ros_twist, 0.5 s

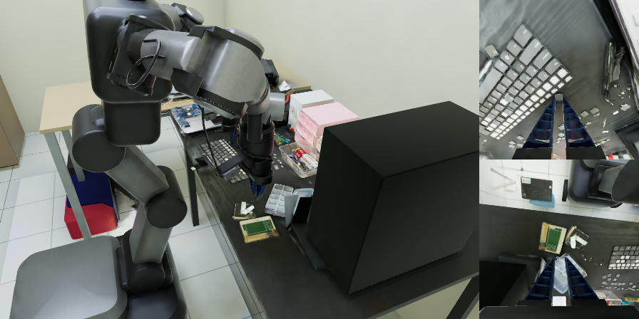R 242 -308 123, 1 0 -100, -14 99 0, 19. L 332 130 17, -1 0 -100, 57 82 0, 14. Camera -76 -990 774, 30 76 -58, 93 -36 0

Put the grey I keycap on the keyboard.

right_twist: {linear: {x: 0.000, y: 0.000, z: 0.000}, angular: {x: 0.00, y: 0.00, z: 0.00}}
right_gripper: {position: 0.020}
left_twist: {linear: {x: -0.053, y: -0.185, z: 0.032}, angular: {x: 0.00, y: 0.00, z: 1.14}}
left_gripper: {position: 0.011}
